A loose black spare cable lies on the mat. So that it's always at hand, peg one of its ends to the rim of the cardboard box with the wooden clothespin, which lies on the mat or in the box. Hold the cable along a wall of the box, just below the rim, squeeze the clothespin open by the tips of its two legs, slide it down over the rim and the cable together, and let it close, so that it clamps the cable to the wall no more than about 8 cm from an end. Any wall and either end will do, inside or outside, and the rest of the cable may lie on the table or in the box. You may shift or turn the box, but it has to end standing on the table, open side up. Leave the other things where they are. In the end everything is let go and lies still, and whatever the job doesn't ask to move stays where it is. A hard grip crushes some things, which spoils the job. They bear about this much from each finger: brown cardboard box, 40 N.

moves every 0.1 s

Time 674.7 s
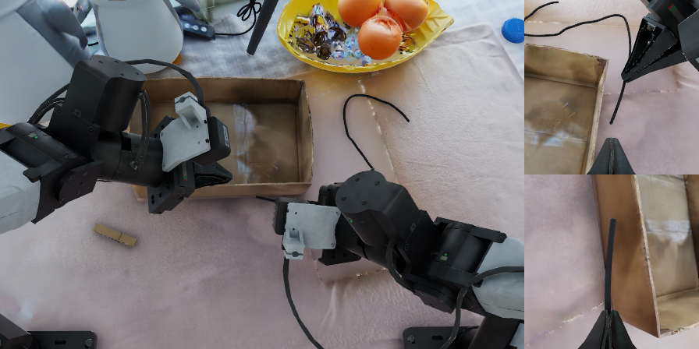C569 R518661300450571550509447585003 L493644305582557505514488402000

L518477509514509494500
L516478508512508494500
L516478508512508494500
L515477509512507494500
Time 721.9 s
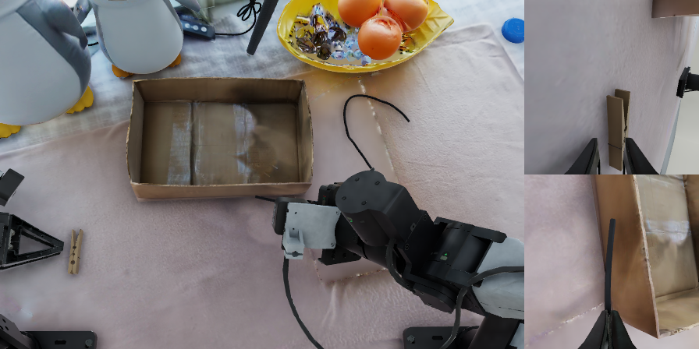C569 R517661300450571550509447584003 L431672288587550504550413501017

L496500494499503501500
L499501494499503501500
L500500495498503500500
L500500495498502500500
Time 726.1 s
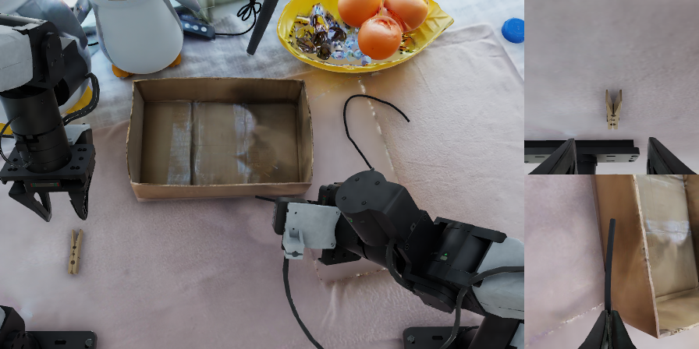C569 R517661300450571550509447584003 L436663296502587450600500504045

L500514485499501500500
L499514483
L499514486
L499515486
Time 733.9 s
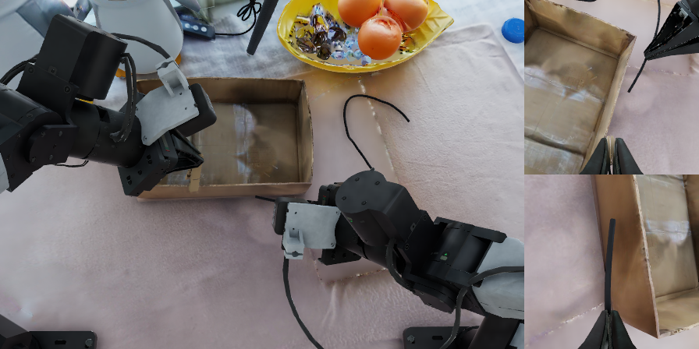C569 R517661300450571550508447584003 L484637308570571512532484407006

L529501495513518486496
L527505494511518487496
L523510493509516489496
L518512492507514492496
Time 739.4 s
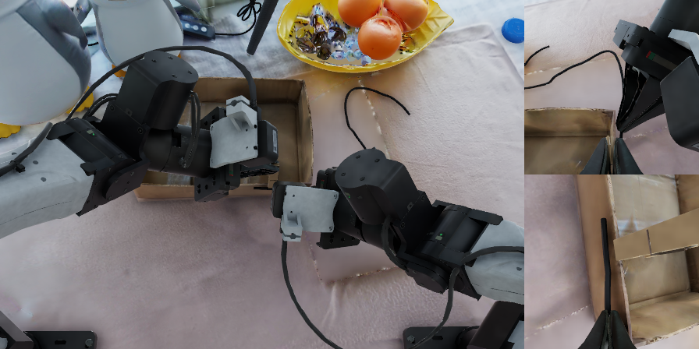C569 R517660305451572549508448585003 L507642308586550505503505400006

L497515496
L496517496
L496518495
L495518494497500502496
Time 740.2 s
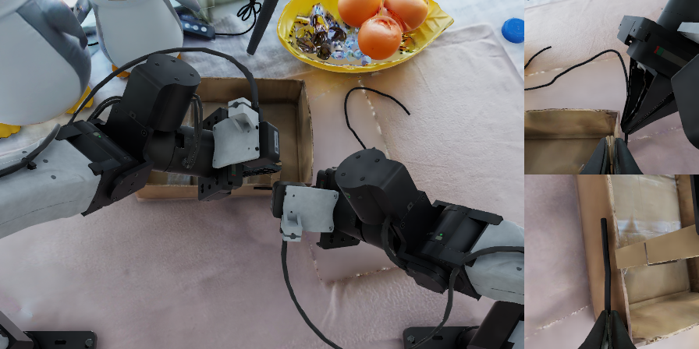C569 R517660305451572549508448585003 L508644309587549506504506400006

L494520493497500502496
L494521492496500503496
L494521492496500503496
L493521492496500503496
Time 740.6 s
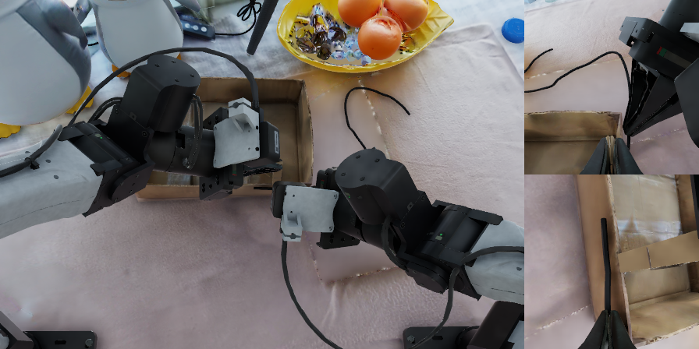C569 R517660305451572549508448585003 L509644309587548507504507400006

L493521492495500504496
L493521491495500504496
L493520491495500504496
L493520491495500504496
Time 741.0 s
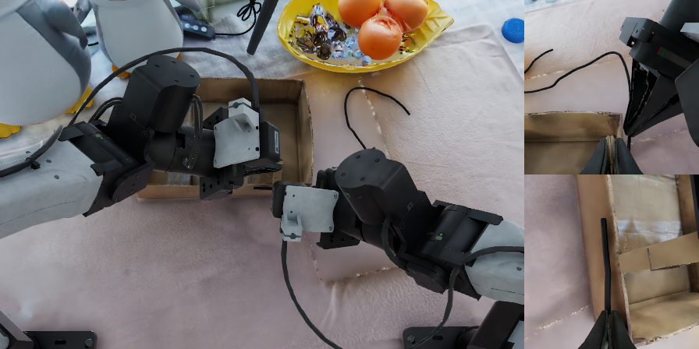C569 R517660305451572549508448585003 L509644309587548507504507400006

L500500500500500500496
L500500500
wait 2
L500497500500500500496
L500494500501500499496
L500491500502500498496
L500489500502500498496
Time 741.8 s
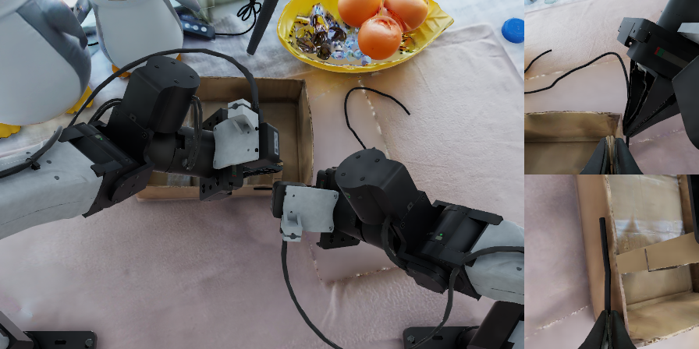C569 R517660305451572549508448585003 L509644309588548506503507400006

L497490497
L495490495501500499496
L495491495
L495491495
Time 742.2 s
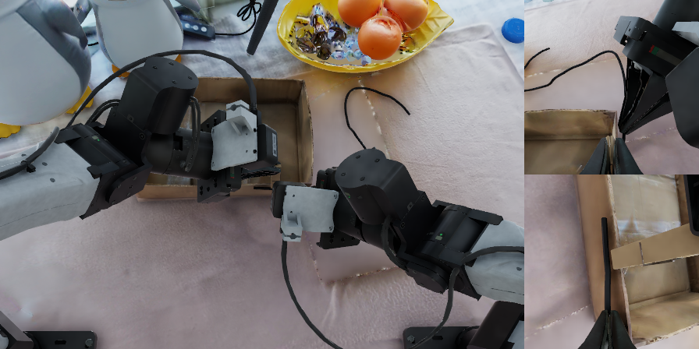C569 R517660305451572549508448585003 L508644308587548506503506400006

L494491494501500499496
L494491494
L496491497
L498493498
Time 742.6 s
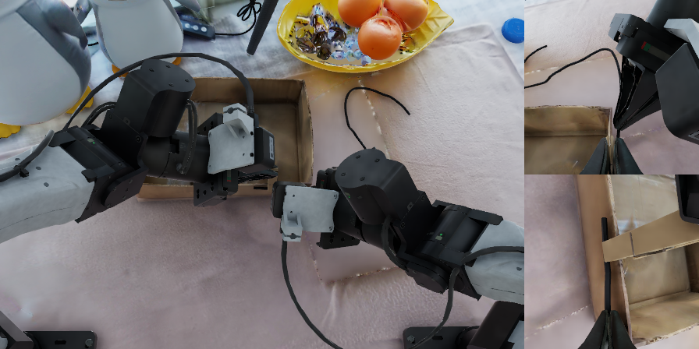C569 R517660305451572549508448585003 L507644306587549505503505400006

L498494499
L498493499
L499492500
L499492500
L499492500
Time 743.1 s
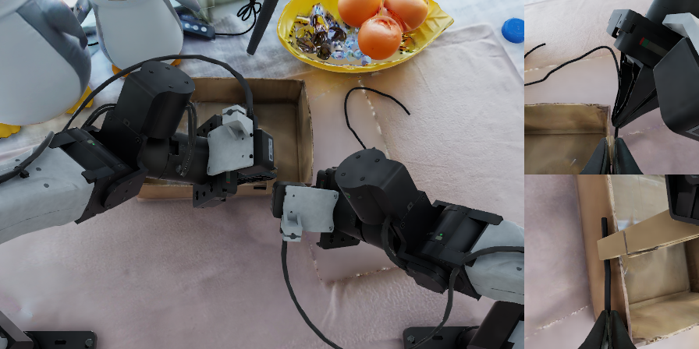C569 R517660305451572549508448585003 L507644306587549505503505400006

L499492500
L500493500
L500496500
hold
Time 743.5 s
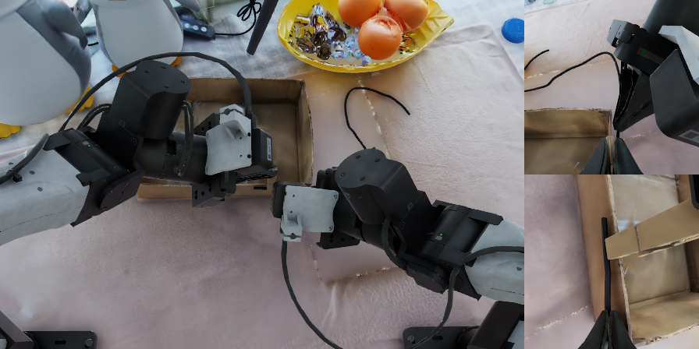C569 R517660305451572549508448585003 L507643306588548506503507400006

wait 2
L500502500499500501496
L500503501
L500505501
L500506501498500501496
L500508500
L501510500498500502496
L501512500497500503496
L501513501497500503496
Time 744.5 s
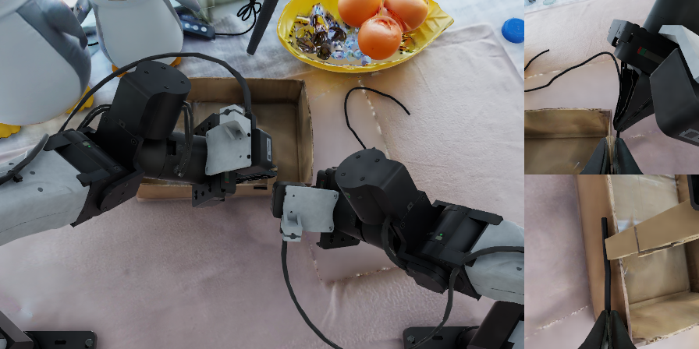C569 R517660305451572549508448585003 L507643306588548506503507400006

L500514501496500503496
L501514501496500503496
L501514501497500503496
L501513501497500503496
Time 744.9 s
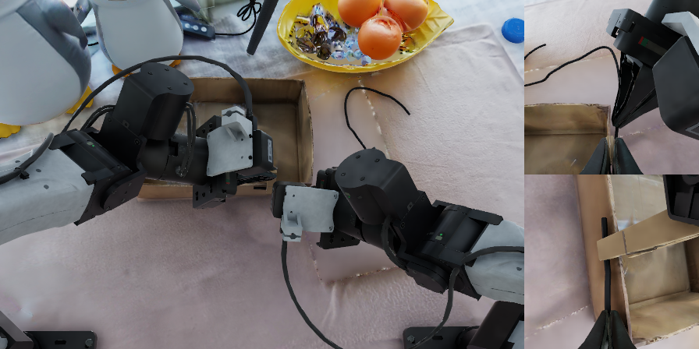C569 R517660305451572549508448585003 L507645306587549505503505400006

L501513501497500503496
L501513501497500503496
L501513501497500503496
L501513502497500502496
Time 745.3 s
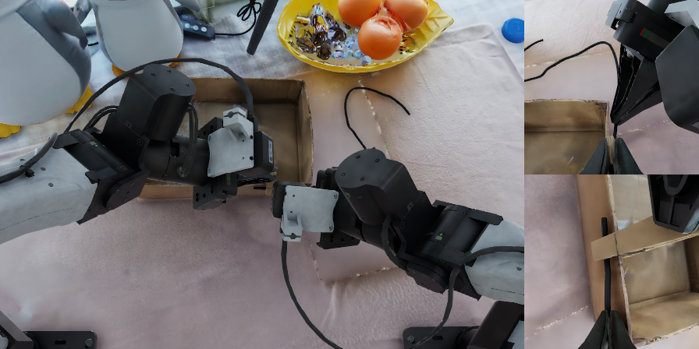C569 R517660305451572549508448585003 L507646306587550505503504400006

L501511502498500502496
L501510501498500502496
L501509501
L501508501
L501508501
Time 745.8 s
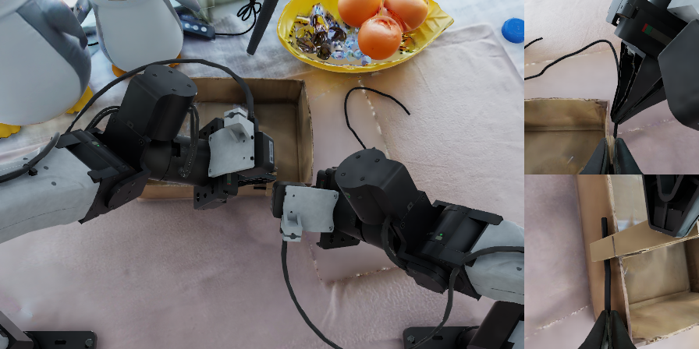C569 R517660305451572549508448585003 L507647306586550504503504400006

L501508501
L501506501
L501503501
L500502501
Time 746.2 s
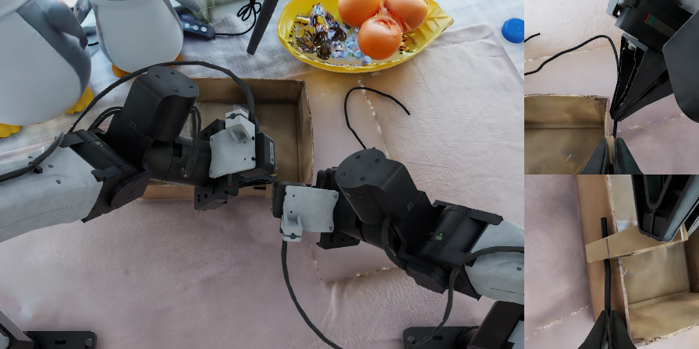C569 R517660305451572549508448585003 L507649306586551504503503400006

hold
hold
L501498501
L501498500
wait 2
L501498501
L501498501
L501498501
L501498501
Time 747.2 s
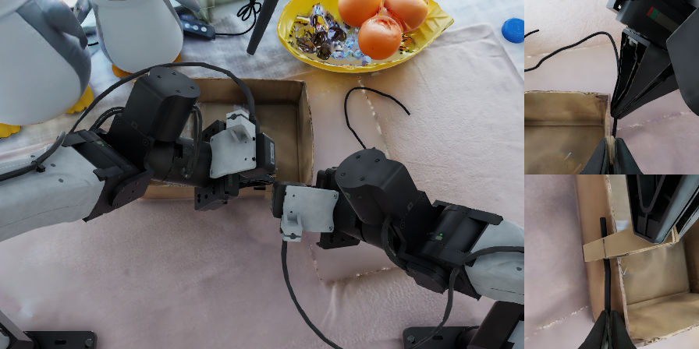C569 R517660305451572549508448585003 L507649306585552504503502400006

L501498500
hold
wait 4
L500498500500500500514
L500499500500500500508
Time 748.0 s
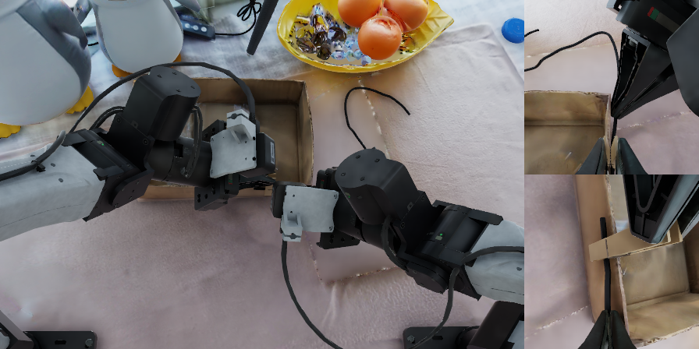C569 R517660305451572549508448585003 L507649306585552504503502400012

hold
hold
hold
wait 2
L500499500500500499509
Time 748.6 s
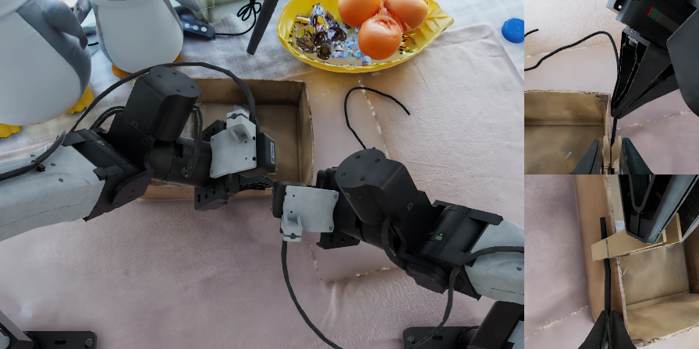C569 R517660305451572549508448585003 L507649306585552504503502400015

L500499501500500499509
L500499500500500499521
L500498500500500499517
R500500499500500500514 L500499500500500500508
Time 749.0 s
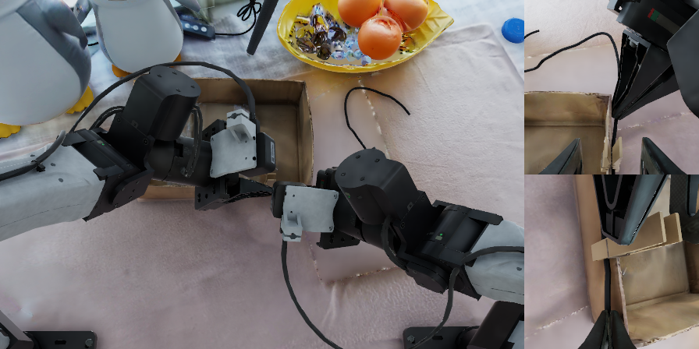C569 R517660305451572549508448585003 L507649306585552504503502400038

R500500497500500500508
R501498494500500500506 L495493500
R502497491 L490488500
R508492487 L484479500501501499507
